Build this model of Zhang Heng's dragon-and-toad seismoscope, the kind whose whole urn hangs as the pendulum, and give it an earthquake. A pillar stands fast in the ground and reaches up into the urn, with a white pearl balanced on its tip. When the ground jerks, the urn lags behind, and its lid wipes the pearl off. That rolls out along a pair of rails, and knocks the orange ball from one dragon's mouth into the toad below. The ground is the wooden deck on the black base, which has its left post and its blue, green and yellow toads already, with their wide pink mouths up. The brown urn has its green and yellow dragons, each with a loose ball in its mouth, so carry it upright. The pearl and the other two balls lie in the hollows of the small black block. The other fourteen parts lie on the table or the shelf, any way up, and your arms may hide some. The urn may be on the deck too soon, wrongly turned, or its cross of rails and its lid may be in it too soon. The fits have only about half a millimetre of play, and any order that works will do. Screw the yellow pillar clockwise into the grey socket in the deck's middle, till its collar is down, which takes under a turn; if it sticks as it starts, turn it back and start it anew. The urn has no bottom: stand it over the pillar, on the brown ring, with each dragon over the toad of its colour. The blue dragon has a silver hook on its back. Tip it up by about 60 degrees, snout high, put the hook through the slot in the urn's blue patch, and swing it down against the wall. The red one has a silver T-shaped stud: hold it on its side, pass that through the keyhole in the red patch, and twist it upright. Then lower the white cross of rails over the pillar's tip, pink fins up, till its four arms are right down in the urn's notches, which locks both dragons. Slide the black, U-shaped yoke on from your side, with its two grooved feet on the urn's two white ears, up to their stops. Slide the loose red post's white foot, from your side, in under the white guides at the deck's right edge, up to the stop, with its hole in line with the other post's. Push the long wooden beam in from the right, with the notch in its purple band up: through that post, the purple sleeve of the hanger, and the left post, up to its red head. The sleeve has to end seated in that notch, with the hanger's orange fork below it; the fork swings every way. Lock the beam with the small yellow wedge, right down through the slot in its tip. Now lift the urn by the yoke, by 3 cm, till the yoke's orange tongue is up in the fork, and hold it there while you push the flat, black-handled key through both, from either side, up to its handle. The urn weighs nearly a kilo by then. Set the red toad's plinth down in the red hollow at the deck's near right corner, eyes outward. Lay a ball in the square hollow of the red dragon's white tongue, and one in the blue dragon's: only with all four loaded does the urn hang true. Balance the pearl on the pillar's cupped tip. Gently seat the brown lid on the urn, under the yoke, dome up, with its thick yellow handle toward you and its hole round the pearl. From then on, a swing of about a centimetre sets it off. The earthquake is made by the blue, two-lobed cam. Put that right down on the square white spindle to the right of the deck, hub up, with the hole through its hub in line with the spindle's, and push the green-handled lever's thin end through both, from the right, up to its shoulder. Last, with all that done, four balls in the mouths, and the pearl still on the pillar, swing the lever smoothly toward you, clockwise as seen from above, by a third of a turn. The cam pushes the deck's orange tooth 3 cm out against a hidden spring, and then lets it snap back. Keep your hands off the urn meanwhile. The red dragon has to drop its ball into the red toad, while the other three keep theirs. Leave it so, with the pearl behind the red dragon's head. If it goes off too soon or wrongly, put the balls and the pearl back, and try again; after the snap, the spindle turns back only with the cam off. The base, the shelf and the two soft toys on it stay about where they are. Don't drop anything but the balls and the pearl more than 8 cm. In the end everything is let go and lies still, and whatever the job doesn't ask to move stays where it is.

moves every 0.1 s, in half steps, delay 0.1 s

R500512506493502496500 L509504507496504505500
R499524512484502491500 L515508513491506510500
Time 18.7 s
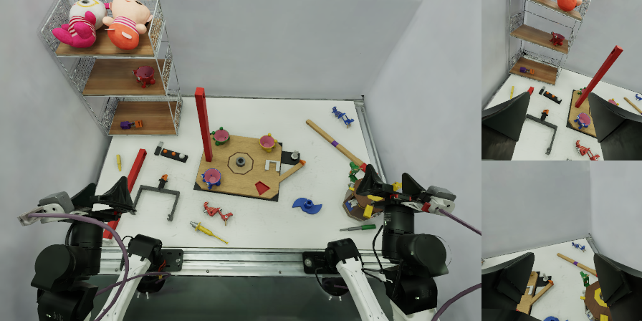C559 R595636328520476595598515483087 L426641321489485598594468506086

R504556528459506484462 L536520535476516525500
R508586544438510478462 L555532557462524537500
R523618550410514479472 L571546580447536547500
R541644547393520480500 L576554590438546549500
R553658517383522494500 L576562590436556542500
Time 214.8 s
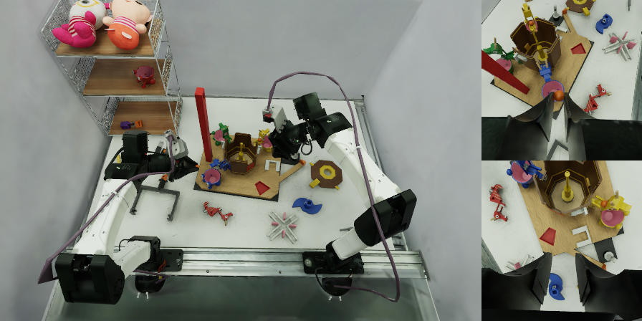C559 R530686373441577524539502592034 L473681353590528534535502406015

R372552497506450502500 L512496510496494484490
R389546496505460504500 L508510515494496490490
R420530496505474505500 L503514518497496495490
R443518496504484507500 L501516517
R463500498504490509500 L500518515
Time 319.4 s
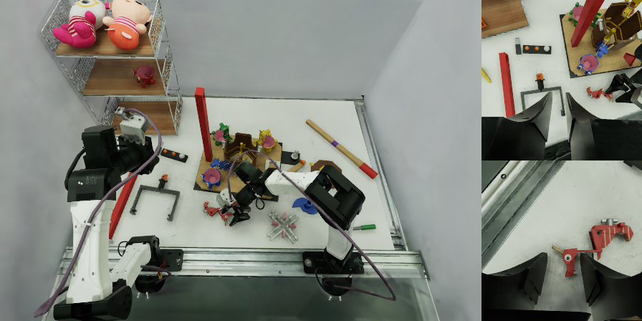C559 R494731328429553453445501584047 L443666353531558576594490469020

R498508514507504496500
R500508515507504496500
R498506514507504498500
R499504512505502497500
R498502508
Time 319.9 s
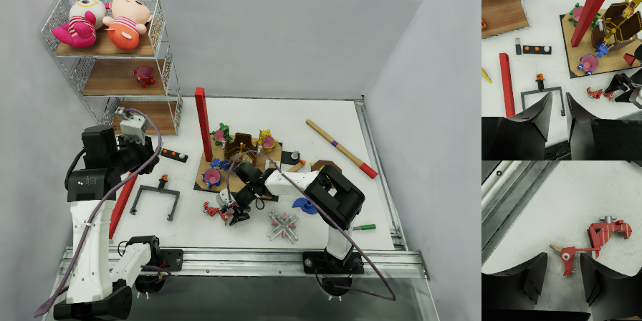C559 R494732329430555455446500584047 L443666353531557576594490469020

R498500506
R496496505
R495492503
R498494501
hold
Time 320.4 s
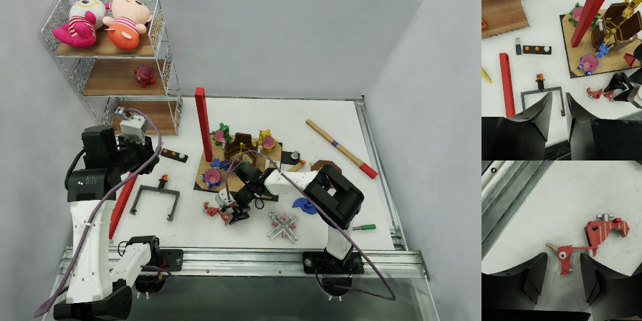C559 R493732330430556456447499585047 L443666353531557576594490469020

hold
hold
R501500498500500500460
R501498498500500500460
R501498498499500502463
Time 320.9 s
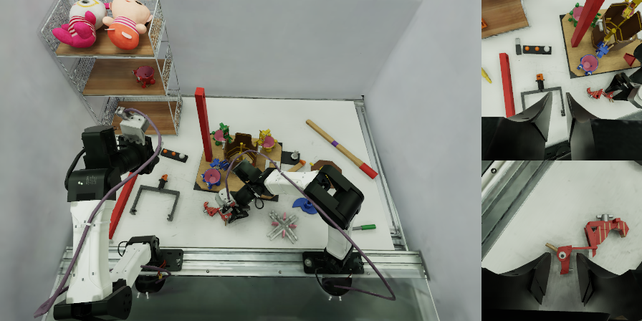C559 R494732330430556456447499585018 L443666353531557576594490469020

R501498498499500502483
R501498498499500502483
R501498498499500502483
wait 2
R501498498
R503496497
R505484495498500499490
R508472494497500497490
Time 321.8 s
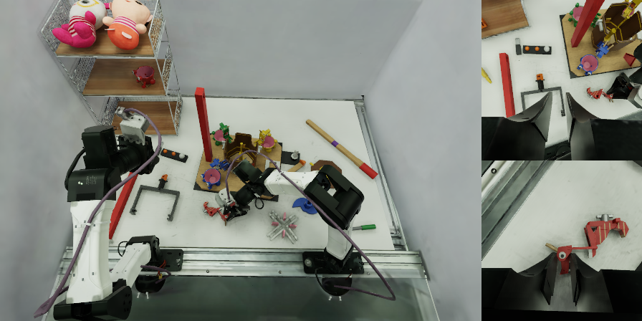C559 R493732330429556456446499584018 L443666353531557576594490469020

R505448495
R502424499
R495416505503500503490
R492420508505500505490
R496448505
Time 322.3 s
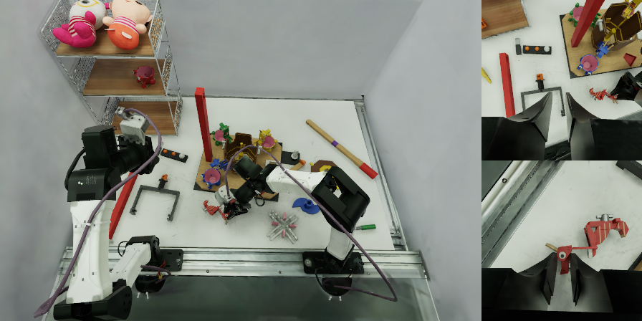C559 R494724329430556456446499584018 L443666353531557576594490469020

R499470502
R499480502
R499482504
R496480505
R496480507
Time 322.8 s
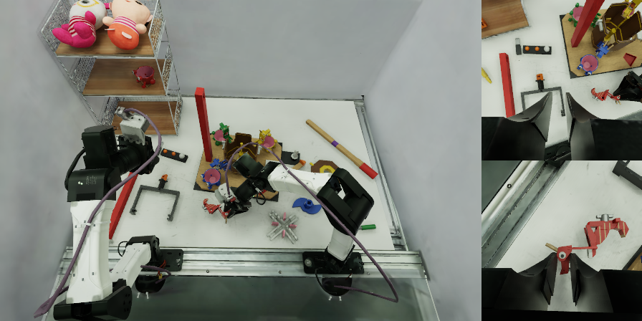C559 R494722329430556455446501584018 L443666353531557576594490469020

R496482507
R496484505
R498490501
R498494499
hold
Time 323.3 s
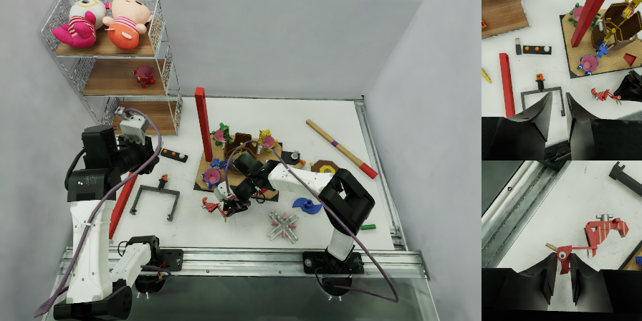C559 R494720329430556456446500584018 L443666353531557576594490469020

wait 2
R507502504502508494490
R515506506502518486490
R542504514506544471490
R569508520509570455490
R597506525510598451490
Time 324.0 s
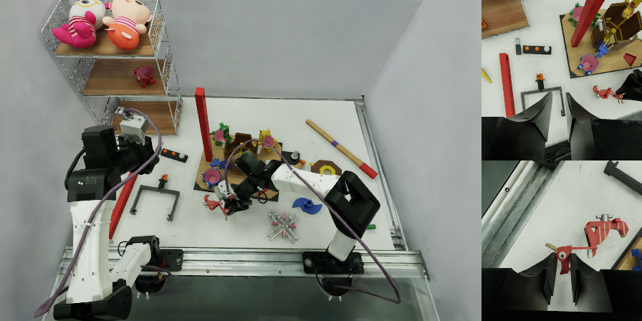C559 R498718330429562466458501591018 L443666353531557576594490469020

R607500532511618453490
R601502547511636468490
R592504563514646481490
R562506584514650502490
R538504600515650519490
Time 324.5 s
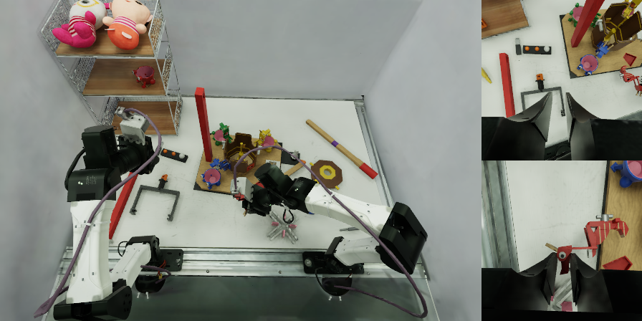C559 R516714333436575519524497597018 L443666353531557576594490469020

R515508602516636532490
R504508597516622538490
R499512577516592533490
R498516560514568525490
R499516541510544515490
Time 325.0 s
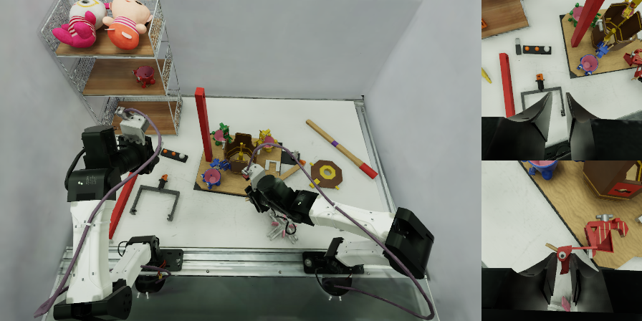C559 R517715344450565557575500566018 L443666353531557576594490469020

R502514530510530509490
R502510523509520507490
R503512519508516502490
R504514516506514502490
R504516516506512500490
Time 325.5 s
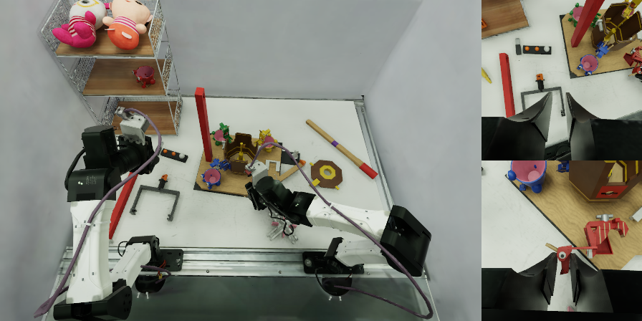C559 R517715347452562562580502560018 L443666353531557576594490469020

R504514514504510499490
R503508511504508499490
R502500509504504501490
R501496504
hold
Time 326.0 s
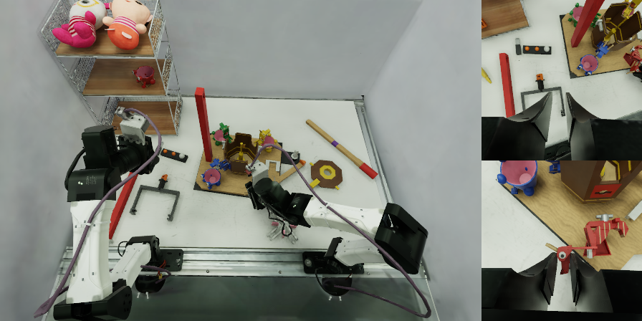C559 R517717348455560566583501556018 L443666353531557576594490469020

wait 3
R500500500
R499500502
R494500507
R490498512
R484498518
R478494525
R471486529
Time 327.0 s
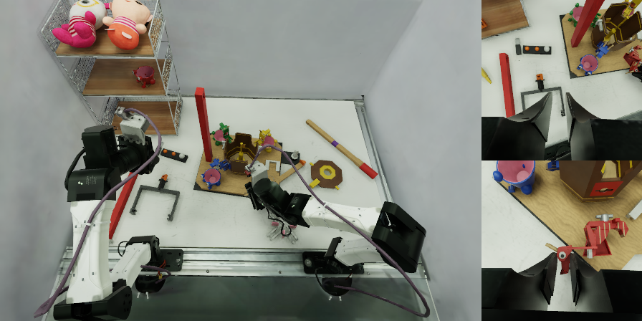C559 R517719349457562565583499556018 L443666353531557576594490469020

R470480533505498505490
R473480530505498505490
R478482525
R482482520
R485480517
